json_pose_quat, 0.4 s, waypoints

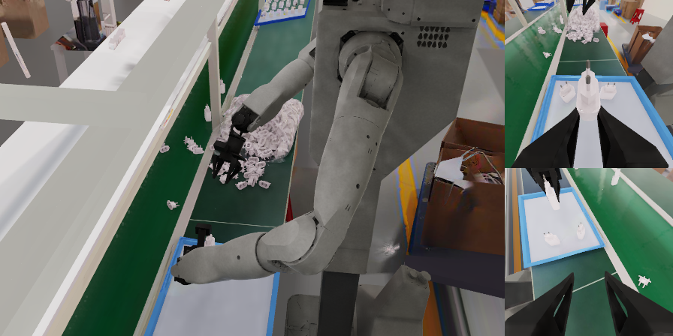R 431 -95 210, 28 68 -67, 93 -38 0, 49. L 420 218 149, -8 -86 -50, -100 10 0, 26. Base. Head 0 60. Camera 132 1456 1328, 10 -82 -56, -99 -12 0
{"right": {"position": [0.431, -0.095, 0.210], "rotation": [0.224, -0.760, -0.510, -0.335], "gripper": 0.049}, "left": {"position": [0.420, 0.218, 0.149], "rotation": [0.369, 0.582, -0.643, 0.335], "gripper": 0.026}, "base": [0.000, 0.000, 0.000], "head": [0.000, 1.048]}

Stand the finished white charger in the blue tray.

{"right": {"rotation": [0.224, -0.760, -0.510, -0.336], "gripper": 0.050}, "left": {"position": [0.410, 0.260, 0.138], "rotation": [0.357, 0.600, -0.626, 0.348], "gripper": 0.010}}
